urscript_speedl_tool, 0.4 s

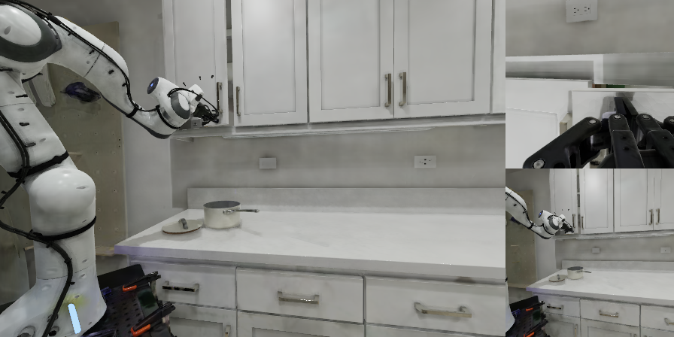R -178 -202 1018, 50 22 84, -86 -1 51, 0. Camera 342, 0 4 100, 100 2 0

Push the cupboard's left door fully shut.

speedl(in_tool([-0.012, 0.011, 0.065, -0.05, -0.01, -0.02]), a=5)
rq_move(254)
